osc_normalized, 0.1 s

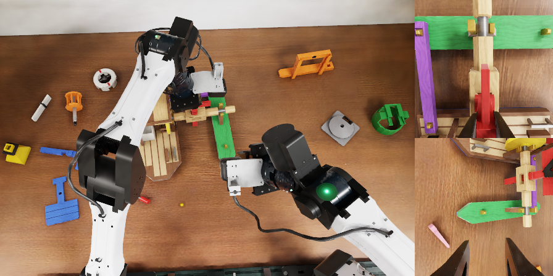R 251 -60 202, 47 42 -78, 84 6 54, 26. L 424 48 142, 1 -25 -97, -99 -10 1, 12. Camera 19 32 914, 37 -2 -93, -4 -100 0

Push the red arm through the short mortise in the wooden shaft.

[0.000, 0.000, 0.000, 0.000, 0.000, 0.000, 0.44, 0.000, 0.000, 0.000, 0.000, 0.000, 0.000, -0.01]
